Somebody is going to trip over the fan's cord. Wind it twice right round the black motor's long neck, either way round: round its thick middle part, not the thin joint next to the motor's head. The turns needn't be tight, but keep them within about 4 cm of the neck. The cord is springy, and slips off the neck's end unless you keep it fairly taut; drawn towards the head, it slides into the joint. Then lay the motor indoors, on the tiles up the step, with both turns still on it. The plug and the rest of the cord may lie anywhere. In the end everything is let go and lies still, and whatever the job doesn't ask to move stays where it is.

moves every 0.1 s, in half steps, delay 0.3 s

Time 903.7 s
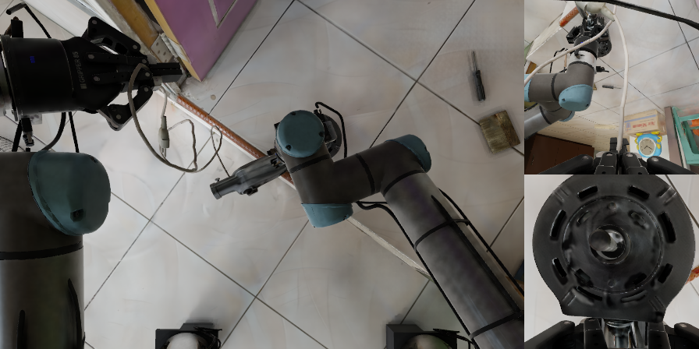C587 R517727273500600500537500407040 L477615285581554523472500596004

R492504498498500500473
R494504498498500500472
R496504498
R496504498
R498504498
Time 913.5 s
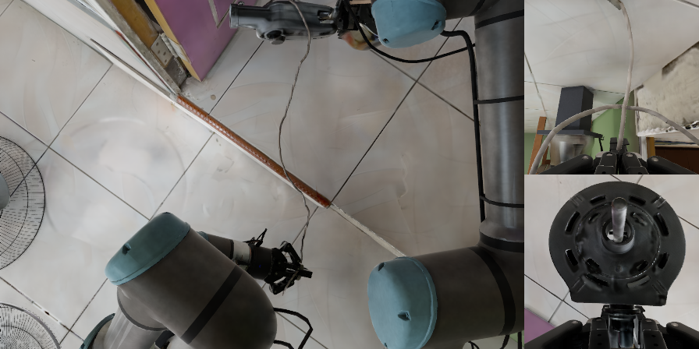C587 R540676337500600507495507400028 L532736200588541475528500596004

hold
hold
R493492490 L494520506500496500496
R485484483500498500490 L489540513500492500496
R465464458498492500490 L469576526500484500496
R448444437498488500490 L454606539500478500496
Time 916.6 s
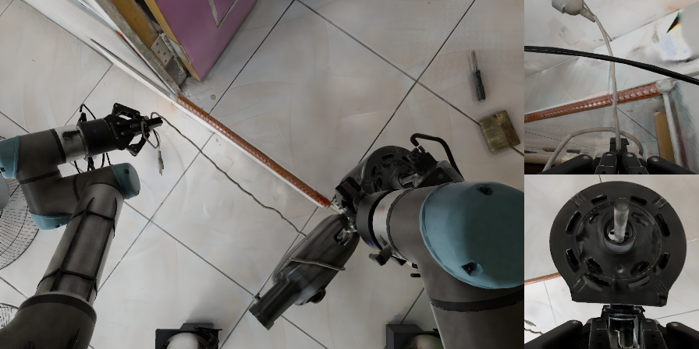C587 R539651238495600497565501424028 L440716294577554535458500591004

R501526484 L484440505
R499514490 L490468503
R500508494 L494482500
R500504494 L496490500
R500502496 L496494500
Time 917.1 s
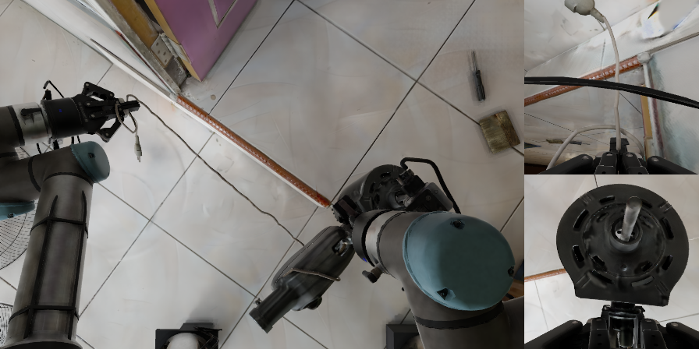C587 R540659233496600498566501425028 L434698297576556533460500592004

R500500496 L496496500
hold
hold
hold
hold
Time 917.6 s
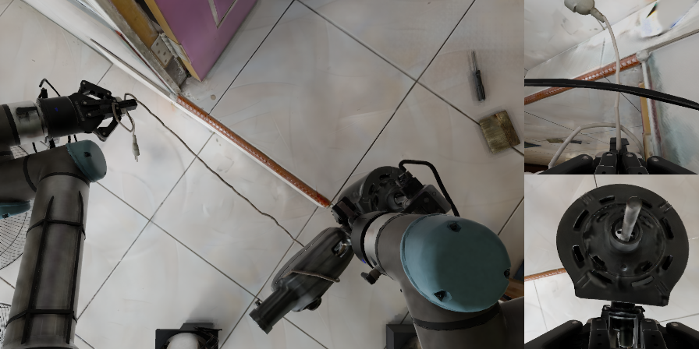C587 R540660232497600498566501425028 L434695297576557533460500592004

hold
hold
hold
hold
hold
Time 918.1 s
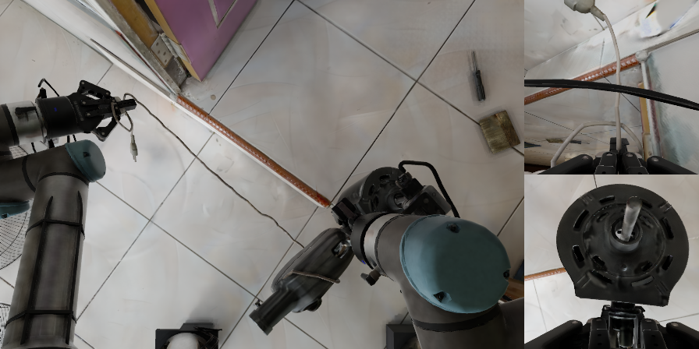C587 R540660232497600498566501425028 L433695297576557533460500592004

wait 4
R500512496500500498490 L498482500498502500496
R500522492 L496460502
R497542490500500496490 L498416500498506502496
R497558486 L498378500498506504496
R489578487502504494490 L507330490498510504496
R481594487502506494490 L519292479498512504496
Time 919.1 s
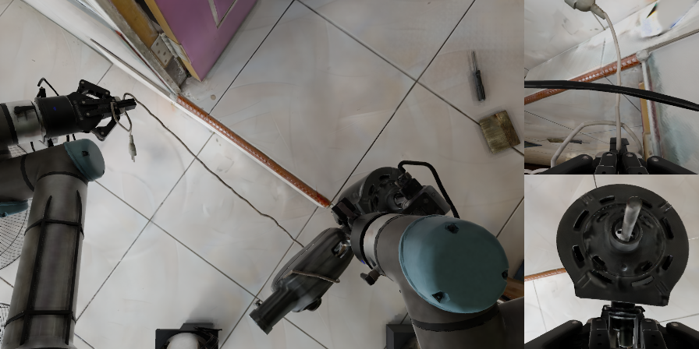C587 R540661232497600498566501425028 L433695297576557532461500592004

R471606492502508494490 L534268462498514504496
R464614496500510494490 L545252447498514506496
R452616509500512494490 L556250433500514506497
R443616519500516496490 L564248424500516506496
R432612536500518496490 L575258405500516504496
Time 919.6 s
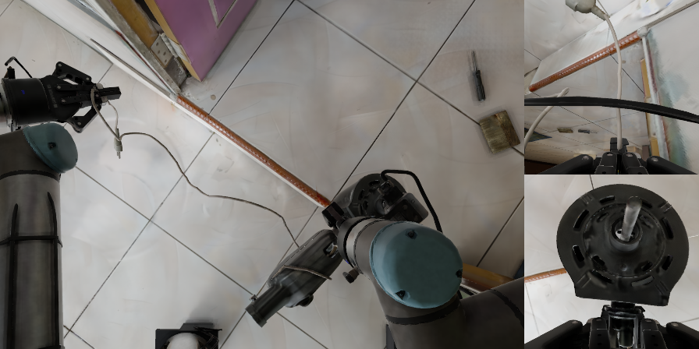C587 R538673230500600499564499424028 L435669296576559528465501594003

R423608549502520496490 L584266391500518504496
R414600565502524496490 L594286366500518502496
R406592578502526496490 L601302348500518502496
R401574596502528496490 L606330323500520500496
R400560606500530498490 L607354303500520500496
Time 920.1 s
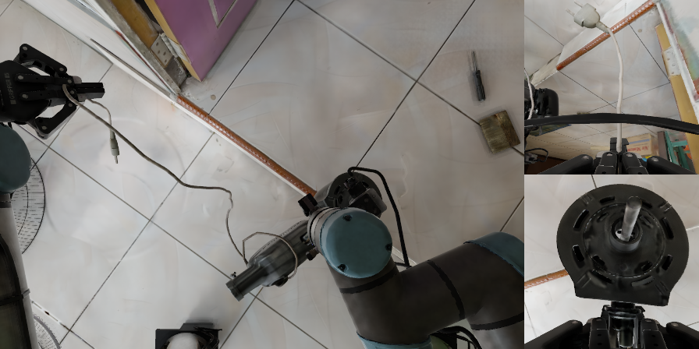C587 R529689234502600499558498418028 L445633284577561521473500596004

R401540620500532498490 L601394282500522500496
R401524630500534500490 L594426266500522500496
R408500636500536500490 L578476255500524498496
R414482639500538500490 L561516248502524496496
R427464626500534500490 L543546271502522496496
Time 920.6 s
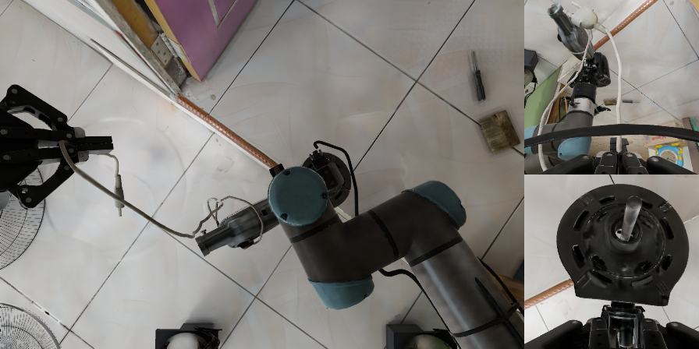C587 R515700249504600499545497411028 L460608258578561513483500599004

R439454614500530500490 L528568294502520494496
R453454587500524502490 L517570339500516496496
R466458566500518502490 L509566375500512496496
R479472543500512502490 L503548420500508498496
R490482527500508500490 L501530452
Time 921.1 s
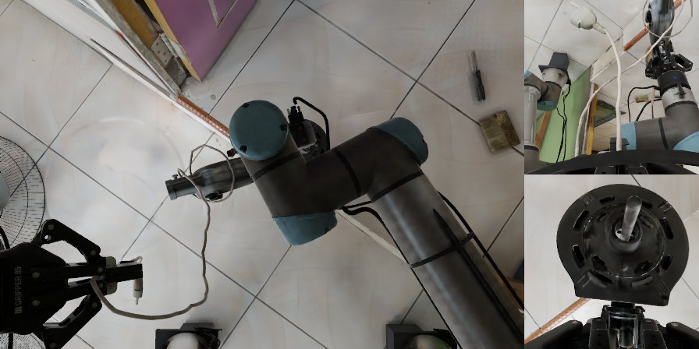C587 R503697269503600498528497404028 L469610223580560504495500600004

R495492514 L500516474
R498498506 L501508486
L500502492
hold
hold
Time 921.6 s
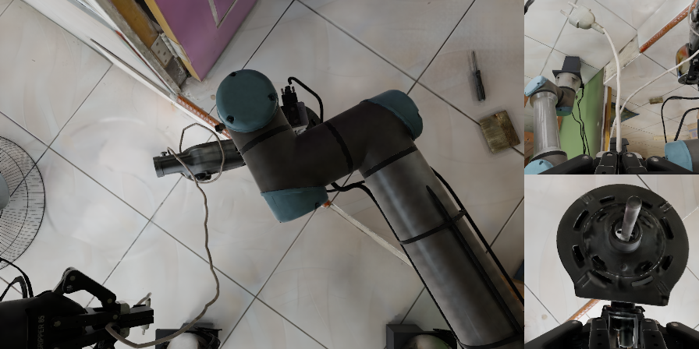C587 R499692275503600498522498402028 L470617211581559501499500600004

hold
hold
hold
hold
hold
